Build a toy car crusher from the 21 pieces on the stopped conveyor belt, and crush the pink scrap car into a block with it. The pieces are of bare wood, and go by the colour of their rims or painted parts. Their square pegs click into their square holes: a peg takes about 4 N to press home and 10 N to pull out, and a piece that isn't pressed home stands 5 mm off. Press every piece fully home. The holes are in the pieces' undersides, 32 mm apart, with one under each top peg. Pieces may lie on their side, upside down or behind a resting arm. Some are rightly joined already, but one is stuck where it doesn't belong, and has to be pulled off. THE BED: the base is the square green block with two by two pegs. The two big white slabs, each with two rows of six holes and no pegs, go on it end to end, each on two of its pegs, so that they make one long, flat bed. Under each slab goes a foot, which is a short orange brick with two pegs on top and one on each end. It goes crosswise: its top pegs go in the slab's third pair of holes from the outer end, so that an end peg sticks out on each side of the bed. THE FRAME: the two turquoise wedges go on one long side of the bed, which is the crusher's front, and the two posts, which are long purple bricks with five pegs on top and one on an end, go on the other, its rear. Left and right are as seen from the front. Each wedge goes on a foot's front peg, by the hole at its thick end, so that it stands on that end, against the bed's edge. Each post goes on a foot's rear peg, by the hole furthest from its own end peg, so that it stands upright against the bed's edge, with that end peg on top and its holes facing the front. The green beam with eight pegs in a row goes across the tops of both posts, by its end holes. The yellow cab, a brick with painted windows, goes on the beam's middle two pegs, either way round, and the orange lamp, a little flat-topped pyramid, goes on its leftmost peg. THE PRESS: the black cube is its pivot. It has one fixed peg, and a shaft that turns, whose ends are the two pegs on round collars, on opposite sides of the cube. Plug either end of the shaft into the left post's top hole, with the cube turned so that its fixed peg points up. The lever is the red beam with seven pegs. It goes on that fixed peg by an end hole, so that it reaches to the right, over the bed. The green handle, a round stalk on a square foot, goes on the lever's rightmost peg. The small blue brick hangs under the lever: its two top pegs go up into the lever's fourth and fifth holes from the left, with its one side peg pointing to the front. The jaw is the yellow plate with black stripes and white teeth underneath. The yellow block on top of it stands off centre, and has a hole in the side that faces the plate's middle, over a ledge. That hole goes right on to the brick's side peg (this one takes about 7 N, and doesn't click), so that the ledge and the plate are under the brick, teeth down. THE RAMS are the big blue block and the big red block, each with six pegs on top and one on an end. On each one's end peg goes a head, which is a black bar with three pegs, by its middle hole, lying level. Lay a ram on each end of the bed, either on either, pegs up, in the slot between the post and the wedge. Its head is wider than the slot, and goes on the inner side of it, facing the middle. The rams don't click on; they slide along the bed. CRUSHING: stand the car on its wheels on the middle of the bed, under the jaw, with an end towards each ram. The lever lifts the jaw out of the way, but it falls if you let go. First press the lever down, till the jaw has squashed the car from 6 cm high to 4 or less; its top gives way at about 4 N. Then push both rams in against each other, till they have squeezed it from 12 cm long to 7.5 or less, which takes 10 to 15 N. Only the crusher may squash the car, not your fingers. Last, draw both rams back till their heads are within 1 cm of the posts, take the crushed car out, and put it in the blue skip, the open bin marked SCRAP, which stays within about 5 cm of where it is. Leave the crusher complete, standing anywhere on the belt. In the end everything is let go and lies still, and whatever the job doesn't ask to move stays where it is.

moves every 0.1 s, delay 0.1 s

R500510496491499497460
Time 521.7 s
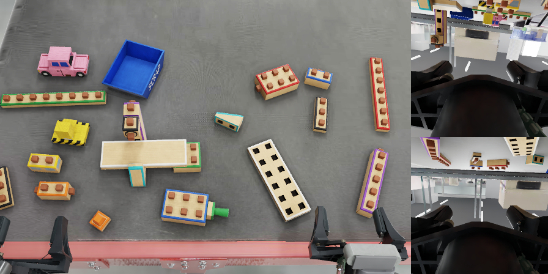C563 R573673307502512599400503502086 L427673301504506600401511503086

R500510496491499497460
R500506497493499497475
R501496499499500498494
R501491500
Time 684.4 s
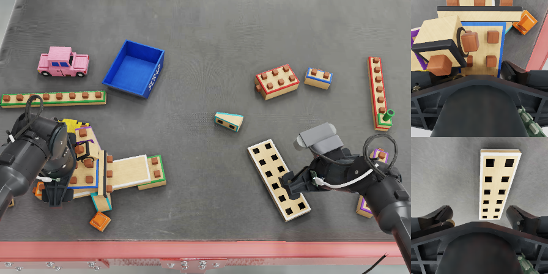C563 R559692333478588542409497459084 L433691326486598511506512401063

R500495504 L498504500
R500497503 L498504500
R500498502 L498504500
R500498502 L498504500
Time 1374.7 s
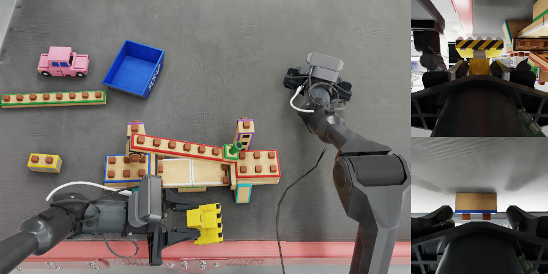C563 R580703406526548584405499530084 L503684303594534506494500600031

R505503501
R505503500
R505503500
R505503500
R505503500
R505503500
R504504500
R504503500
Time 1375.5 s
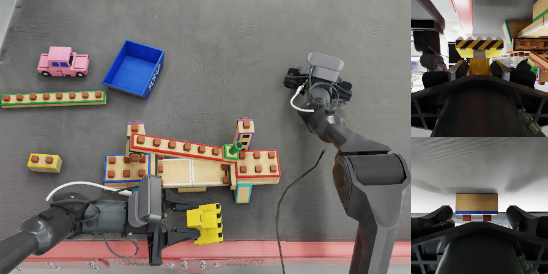C563 R581704406526548584405499530084 L503684303594534506494500600031

R503501500
R502500500
R502499500
R502499500
R502499500
R502499500
R502499500
R502500500
R502500500
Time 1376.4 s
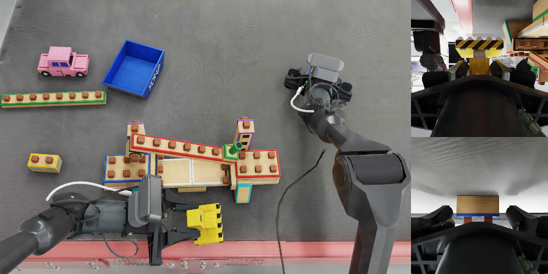C563 R581704406526548584405500530084 L503684303594534506494500600031

hold
hold
R500503500
R500506500499500501500
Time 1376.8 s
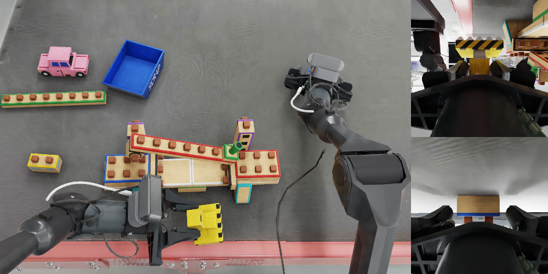C563 R581704406527548584405500531084 L503684303594534506494500600031

R499508500
R498508500498499501500
R498505500
R498502501
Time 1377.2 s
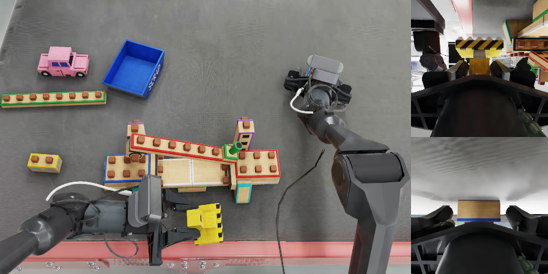C563 R582707406527549583405499531084 L503684303594534506494500600031

R498501501
R498501500
R498502500
R498503499
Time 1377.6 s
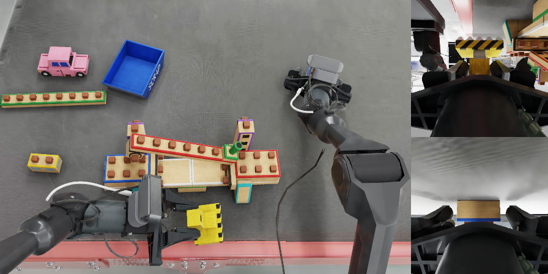C563 R582706407527549583405499531084 L503684303594534506494500600031

R498502499
R498502500
R498503499
R498502499
R498502500
R498502500
R498502499
R498500500500500500460
R498498501500500500460
R498498501500499500460
R497498501500499500460
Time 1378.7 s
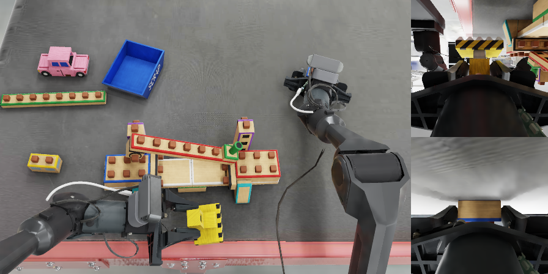C563 R582706407527549583405499531063 L503684303594534506494500600031

R497498500500500500460
R497498500500500500460
R497498500
R498498501
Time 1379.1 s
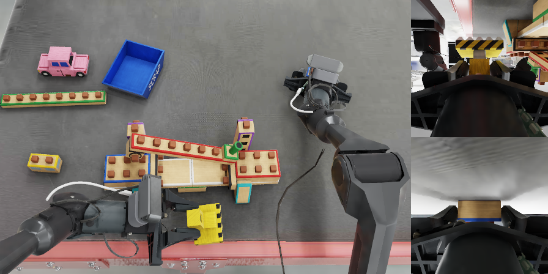C563 R582706407527549583405500531063 L503684303594534506494500600031

R498498501
R498498501
R498498500
R497499500
R498499500
R498498500
hold
R499499500
hold
R498492499
R498486497
R498477494
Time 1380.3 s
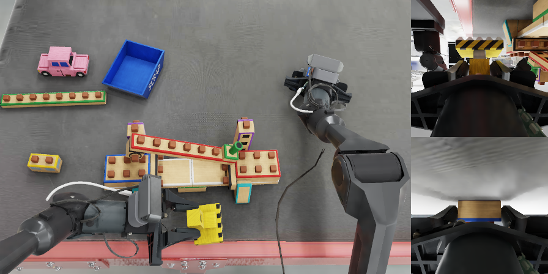C563 R582706407527549583405500531063 L503684303594534506494500600031

R497467491
R490470487498492502490
R483477484495486503490
R476486482492482504490
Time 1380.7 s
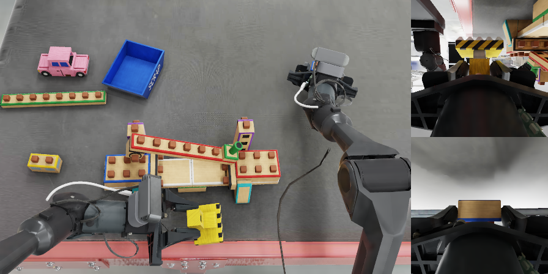C563 R580696404523549584404499527063 L503684303594534506494500600031

R476490480491481504490
R476491478491481503490
R476491476492481503490
R476492475492482503490
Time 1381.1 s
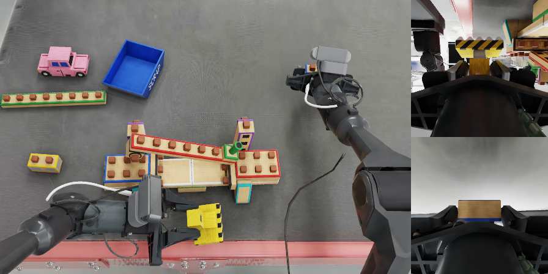C563 R575692399507555583401498511063 L503684303594534506494500600031

R476494474492482503490
R476495472492483503490
R475496471491483503490
R475497470491483503490
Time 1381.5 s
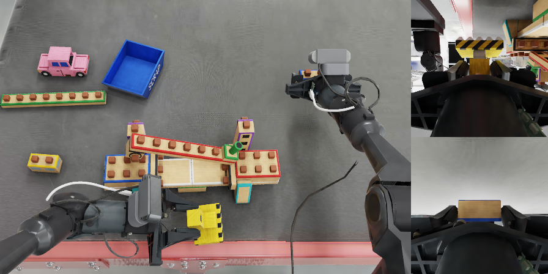C563 R569688392493560580400498493063 L503684303594534506494500600031

R475498469491484503490
R476499468491484503490
R476499468491484503490
R477499467491484502490
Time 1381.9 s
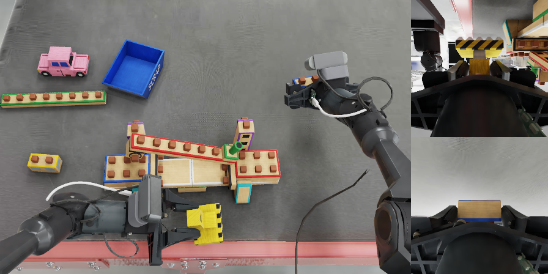C563 R564684383480565573403498476063 L503684303594534506494500600031

R476500466490485502490
R476500465490485502490
R476501464490485503490
R476501464490485503490
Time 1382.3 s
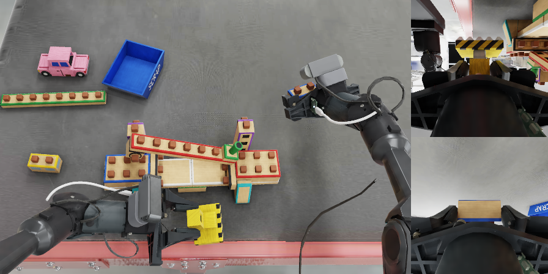C563 R559680374472570566408501460063 L503684303594534506494500600031

R476501464490484502490
R476500464490483501490
R476500463490483501490
R476498463491482500490
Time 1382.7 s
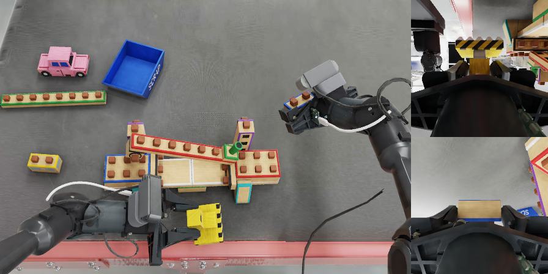C563 R555676364465574557417503445063 L503684303594534506494500600031

R475495463491482500490
R473493463492480499490
R472490464493479498490
R470489464494478498490
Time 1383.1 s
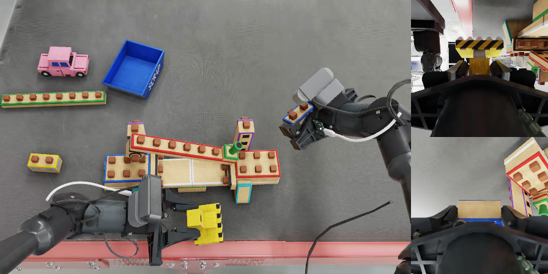C563 R552671354462579548428508431063 L503684303594534506494500600031

R468491464494477498490
R466495463494477500490
R465499462493477501490
R462503460492477504490
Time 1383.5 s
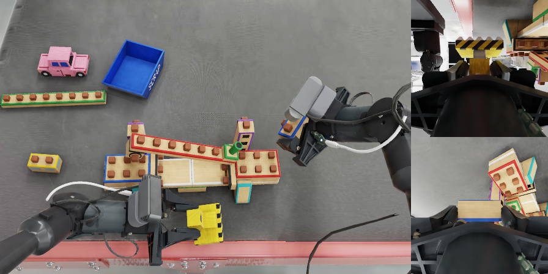C563 R546664344459582541447515417063 L503684303594534506494500600031

R460506459491477505490
R457511457491478507490
R454515456490478510490
R461515464489483510490
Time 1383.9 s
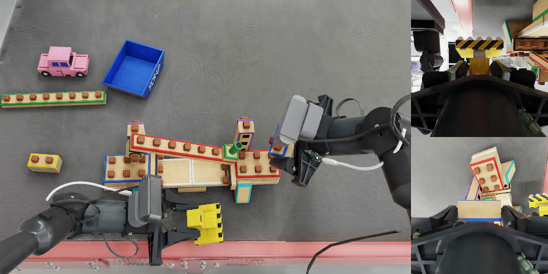C563 R538662333453582532467517407063 L503684303594534506494500600031

R460516464488484512490
R458517461488483514490
R458517461487483514490
R458516460487484515490
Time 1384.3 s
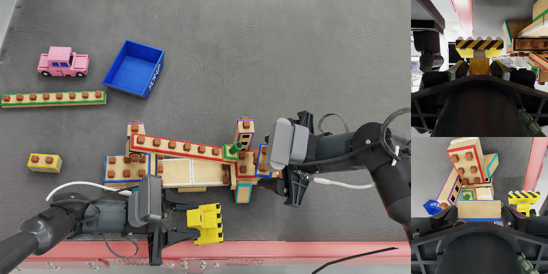C563 R530664324445580523482516403063 L503684303594534506494500600031

R459515461487486516490
R462515463486487516490
R465513468487489515490
R472509476487493512490
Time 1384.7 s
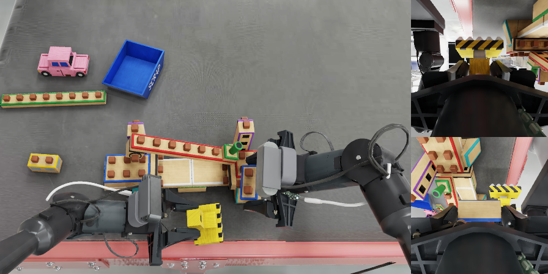C563 R523667315437576514493512401063 L503684303594534506494500600031

R475508478487494512490
R476508478487495511490
R476509478487494512490
R477508478487495511490
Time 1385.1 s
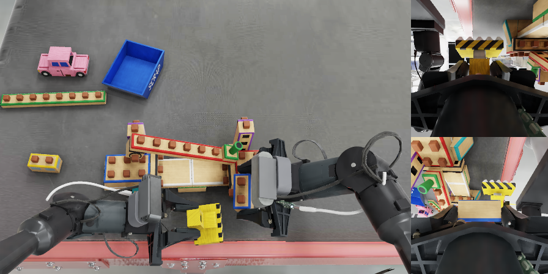C563 R519669311433574510497512401063 L503684303594534506494500600031

R478507479486495511490
R478507479486495511490
R479507479486495511490
R479506480486495511490
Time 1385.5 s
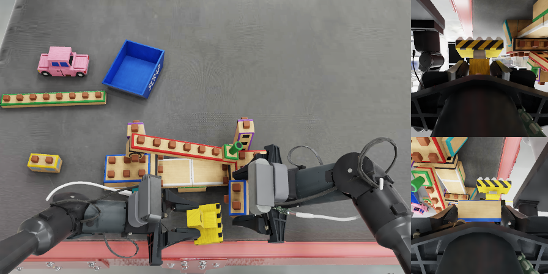C563 R517670309431572509499511401063 L503684303594534506494500600031

R481505482486496510490
R483504484487496509490
R484504485487497509490
R484504485487497508490
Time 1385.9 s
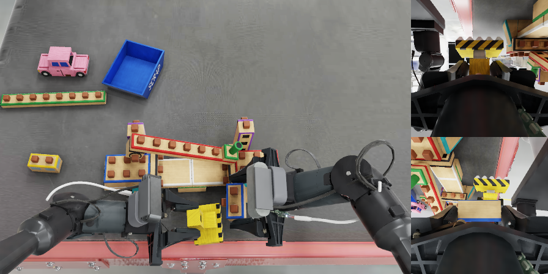C563 R516670308430571508500511401063 L503684303594534506494500600031

R484504485486497508490
R484504485486497508490
R485504485486497508490
R485504485486497508490
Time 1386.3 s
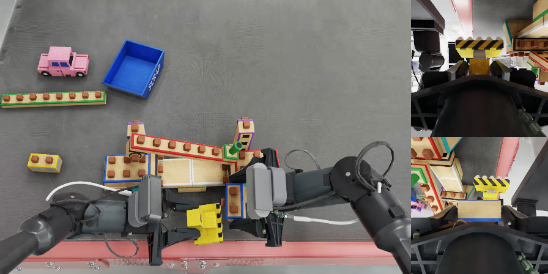C563 R516670307430571508500511401063 L503684303594534506494500600031

R485504485486497508490
R485504485486497508490
R485504485486497508490
R487503488487497508490
R490502490490498506490
R493500494494499504490
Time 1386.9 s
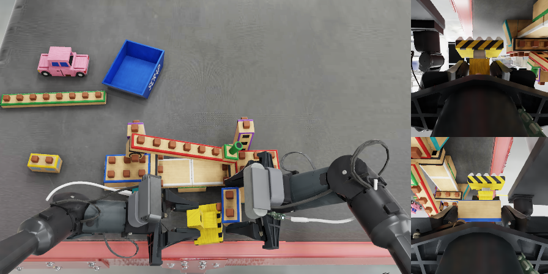C563 R514671305427569502501504400063 L503684303594534506494500600031

R495499495495499504490
R495499495496499503490
R495499496496499503490
R495499496496499503490
R495499496496499503490
R496499496496499503490
R495499496496499503490
R495499496496499503490
R496499496496499503490
R496499496496499503490
R495497497497499503490
R495495497498499503490
R495495497498499503490
R495496497498499503490
R496496498498499503490
R496496498498499503490
R496495498498499503490
R496496498498499503490
R496496498498499503490
R496495498498499503490
R496496498498499503490
R496496498498499503490
R496496498498499503490
R496496498498499503490
R496496498498499503490
R496496498498499503490
R497497499
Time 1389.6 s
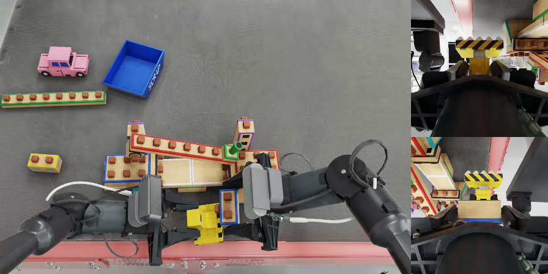C563 R513671305426567501502503400063 L503684303594534506494500600031

R498498499
hold
hold
hold
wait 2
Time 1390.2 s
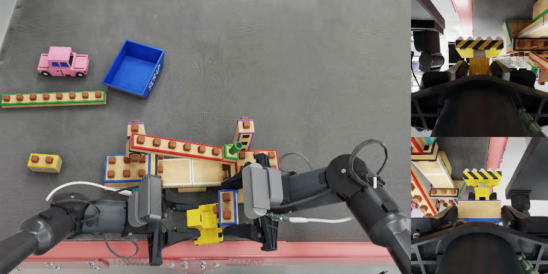C563 R513670304425566500502502400063 L503684303594534506494500600031

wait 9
R499501500
R498502500
R495507501500502500490
R494511500499503499490
R494514500499503499490
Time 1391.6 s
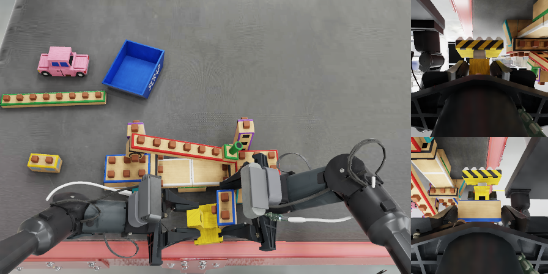C563 R511671304425566500502502400063 L503684303594534506494500600031

R496512500499503499490
R497510501499503499490
R497510500500503498490
R497511500499503498490
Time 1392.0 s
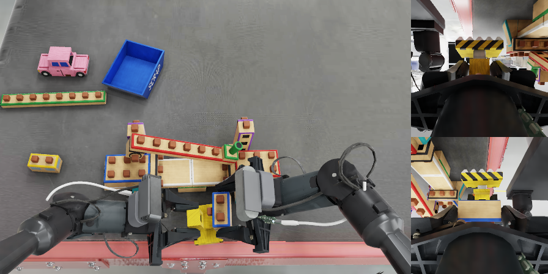C563 R510673304425566501501502400063 L503684303594534506494500600031

R498510500499502499490
R498510500499502499490
R498510500
R499508500
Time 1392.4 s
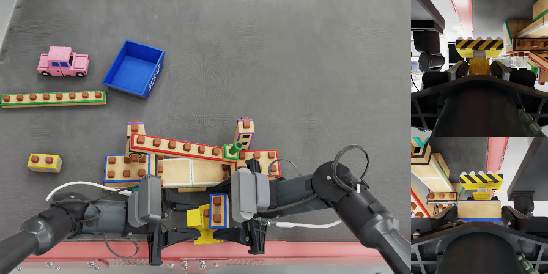C563 R509675304426567501499500400063 L503684303594534506494500600031

R500506500
R501505499
R501505499
R501504499
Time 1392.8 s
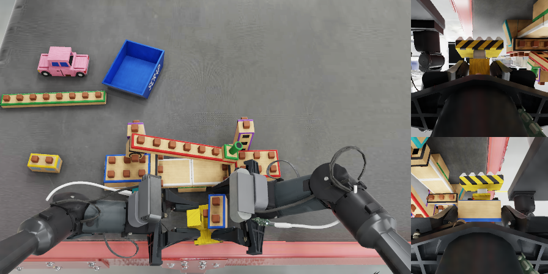C563 R508676304426567501498500400063 L503684303594534506494500600031

R501504499
R501504499
R501504499
R501504499
R501504499
R501503500
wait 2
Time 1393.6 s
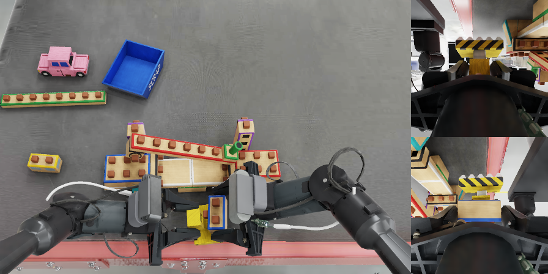C563 R508677304426567502498500400063 L503684303594534506494500600031

hold
R501503500500501498490
R502505500
R500504500
R498504499
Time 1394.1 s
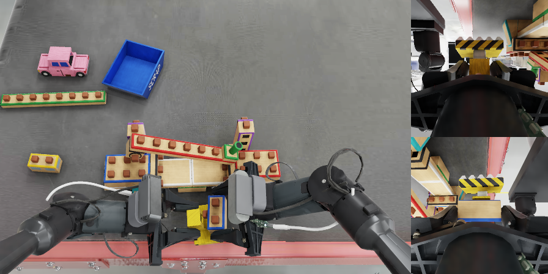C563 R508677304426568502497500400063 L503684303594534506494500600031

R499505499499500498490 L501497500
R501507499 L502495500500500498490
R500507498 L503492500500500497490
R499506498499499498490 L503490499500500496490
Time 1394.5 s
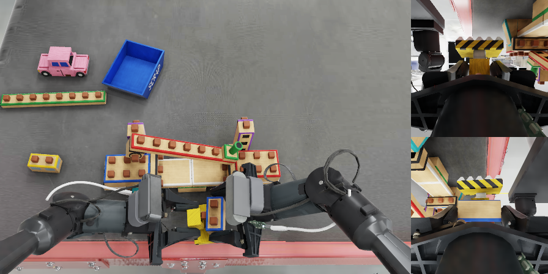C563 R508678304427568502497500400063 L503684303594534506494500600031

R499505495498498498490 L502492501500499497490
R500505492497497499490 L502492503500498497490
R500505489497497499490 L501493506500497498490
R500505486496496499490 L501494508500496498490
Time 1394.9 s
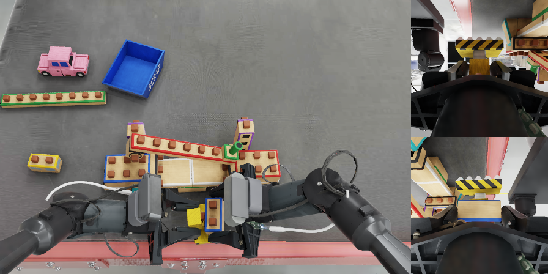C563 R507678303427568502498500400063 L503684303594533507493500600031

R500505483495495499490 L500494510500495498490
R500505480495494499490 L500495512500494499490
R500505481495494499490 L500495512500495499490
R500505484495495499490 L500495509500496499490
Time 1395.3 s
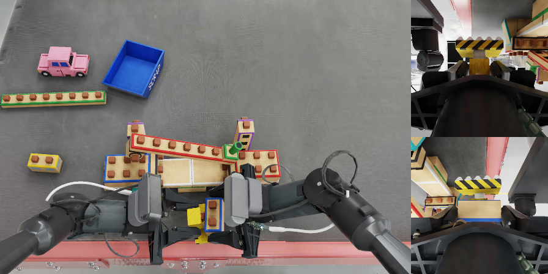C563 R507679303427568502498500400063 L503684303594533507493500600031

R499504486496496499490 L501495507501497499490
R499503489497497499490 L501496504501498499490
R499502492498498499490 L501496502501499499490
R499502494 L501496501500500499490
R499502493 L501496502
R499502493 L501496502
R499502493 L501496502
R499502493 L501496502
R499502493 L501496502
R499502493 L501496502
R499502494 L501496502
R500501495 L501496502
R500501495 L501496502
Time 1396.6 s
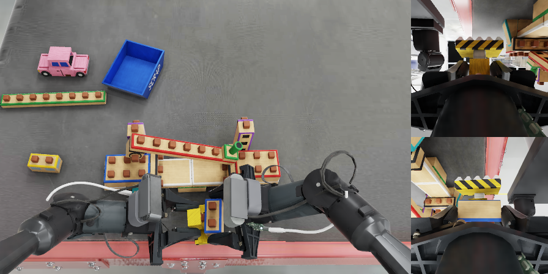C563 R507679303427569501498500400063 L503684303594533506493500600031

R500501495 L501496502
R500501495 L501496502
R500501495 L501496502
R500501495 L501497502
R500501495 L501497502
R500501496 L501496502
R500501496 L501496502
R500501496 L501496502
R500501496 L501497502
R499501491498496501490 L500496506501498499490
R498501486496493501490 L500496509501496499490
R498501488496492502490 L500496508501497499490
R497500490497491502490 L500496507501497499490
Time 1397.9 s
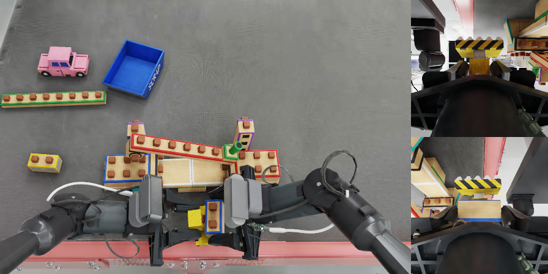C563 R507679302427569500499499400063 L503684302594533506494501600031

R496499492496491502490 L500495506
R495499494495493502490 L501495505501498499490
R494498495497493503490 L501495504
R493498496498494503490 L501494503501499498490
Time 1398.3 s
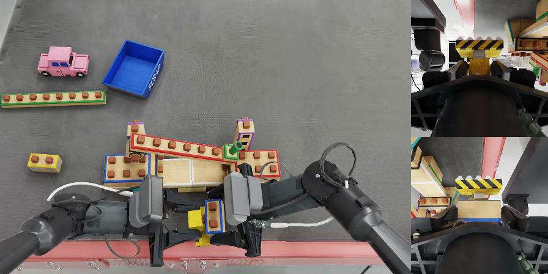C563 R507679302427568494505497400063 L504684302594533505494501600031

R492497497498495504490 L502494502502500498490
R491496498498496504490 L502493500
R487494497497498505490 L504488499501501496490
R481493496497499506490 L506483497501502493490
